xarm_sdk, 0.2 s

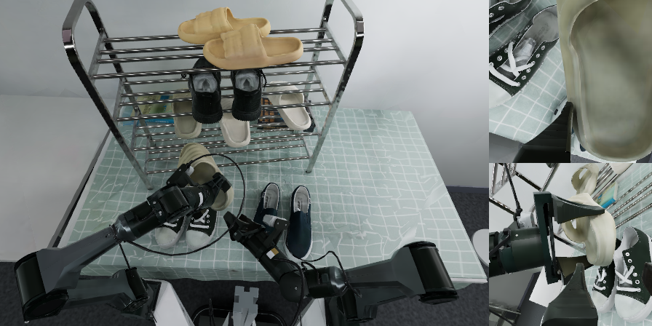R 167 28 250, 74 64 -18, 27 -53 -80, 61. L 235 90 248, 53 -31 -79, 48 -65 58, 85. Camera -113 10 907, 57 1 -82, 5 -100 3
right.set_servo_cartesian([166.6, 28.1, 250.5, -102.5, -34.7, -41.9])
right.set_gripper_position(548)
left.set_servo_cartesian([235.4, 89.7, 247.8, 143.5, -11.3, 44.6])
left.set_gripper_position(758)

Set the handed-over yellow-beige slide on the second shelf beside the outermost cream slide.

right.set_servo_cartesian([171.3, 31.0, 249.6, -101.3, -35.4, -42.0])
right.set_gripper_position(539)
left.set_servo_cartesian([230.8, 88.9, 247.7, 144.2, -12.0, 42.5])
left.set_gripper_position(662)
